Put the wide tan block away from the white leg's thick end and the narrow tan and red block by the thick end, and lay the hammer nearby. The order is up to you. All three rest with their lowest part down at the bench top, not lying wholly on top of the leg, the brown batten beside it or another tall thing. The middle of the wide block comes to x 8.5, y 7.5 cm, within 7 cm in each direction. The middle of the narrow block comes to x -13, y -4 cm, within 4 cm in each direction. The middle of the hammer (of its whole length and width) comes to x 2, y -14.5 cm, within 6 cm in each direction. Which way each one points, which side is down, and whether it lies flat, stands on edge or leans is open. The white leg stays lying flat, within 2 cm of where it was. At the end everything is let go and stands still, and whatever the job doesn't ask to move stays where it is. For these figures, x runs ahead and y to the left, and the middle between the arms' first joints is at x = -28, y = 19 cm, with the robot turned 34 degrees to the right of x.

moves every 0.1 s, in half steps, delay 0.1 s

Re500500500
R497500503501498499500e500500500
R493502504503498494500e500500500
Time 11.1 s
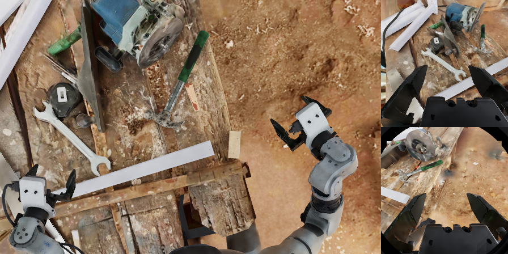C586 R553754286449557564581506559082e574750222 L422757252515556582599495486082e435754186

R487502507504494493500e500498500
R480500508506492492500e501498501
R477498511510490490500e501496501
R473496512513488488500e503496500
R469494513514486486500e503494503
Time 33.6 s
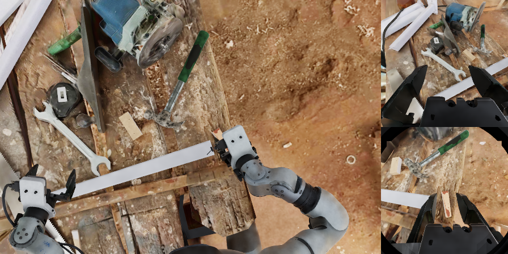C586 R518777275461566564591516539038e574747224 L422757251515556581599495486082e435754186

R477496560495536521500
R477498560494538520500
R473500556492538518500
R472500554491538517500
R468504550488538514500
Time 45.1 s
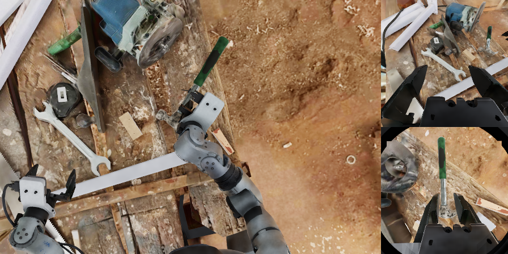C586 R504775290509578562578533447027e532756233 L422757251515556581599495486082e435754186

Re512494510
Re512494510
Re512494510
Re512494510
Re512494510
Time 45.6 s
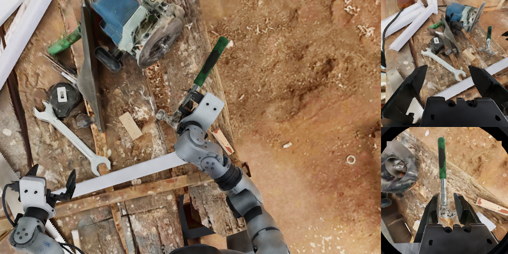C586 R504775290509578562578533447027e532756233 L422757251515556581599495486082e435754186

Re512494510
Re512494510
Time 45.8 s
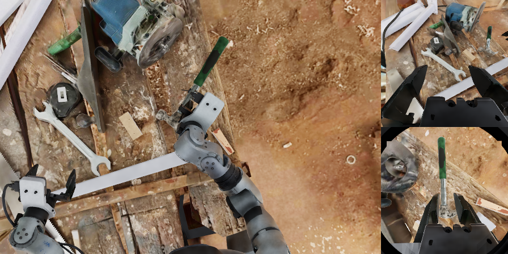C586 R504775290509578562578533447027e532756233 L422757251515556581599495486082e435754186

done
